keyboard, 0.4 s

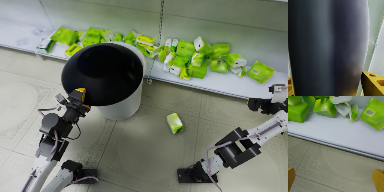R 547 672 438, -1 54 84, 100 1 1, 94. L -256 598 422, 37 -11 92, -4 -99 -10, 51. Camera 981, -1 82 57, 100 1 0

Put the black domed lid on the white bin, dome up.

L> f9 x38
